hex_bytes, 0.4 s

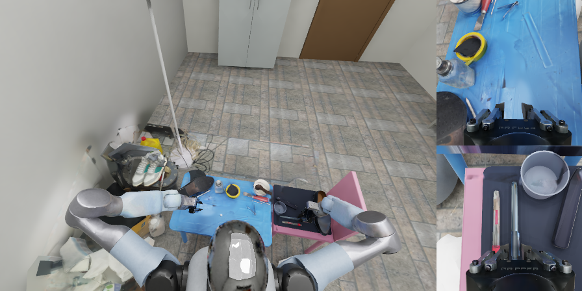R 543 1278 401, -26 97 5, 18 0 98, 21. L -78 1150 432, 44 87 22, -7 28 -96, 29. Camera 1253, 1 79 62, 100 -2 0

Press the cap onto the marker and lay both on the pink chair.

8337F275F8097FF801C84800800800800800800B76
